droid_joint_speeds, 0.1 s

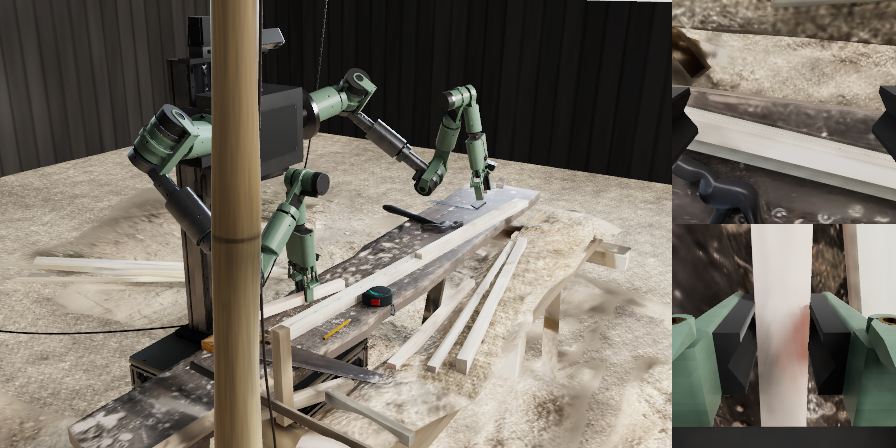R joints 143 -85 -129 -114 58 125 15, 230 -138 32, 2 9 -100, 96 -28 0, 23. L joints 42 70 -89 -109 -31 143 -37, 462 528 175, 19 10 -98, 13 -99 -8, 75. Camera 1229 -1488 845, -52 78 -34, 83 55 0

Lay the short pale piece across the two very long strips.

[0.23, 0.47, 0.29, 0.00, 0.56, 0.06, -0.75, 1.00, 0.00, 0.00, 0.00, 0.00, 0.00, 0.00, 0.00, 0.00]
